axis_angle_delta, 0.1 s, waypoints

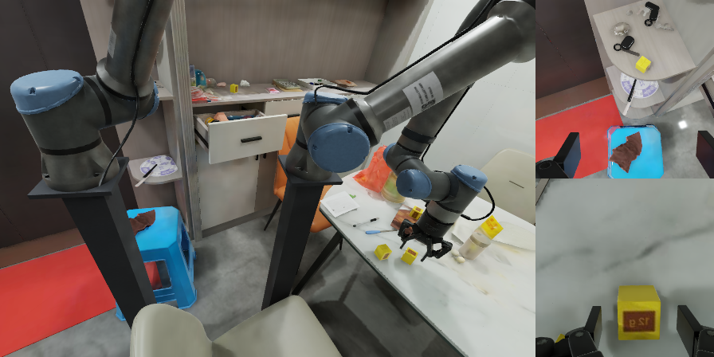R -210 -642 40, 0 0 -100, -83 -55 0, 60. L 378 368 672, 50 0 -86, 2 -100 1, 87. Camera -565 -3 620, 79 -24 -57, -22 -97 11

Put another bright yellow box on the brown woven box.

right position: 0.0 0.1 -1.0; gripper: 4.6
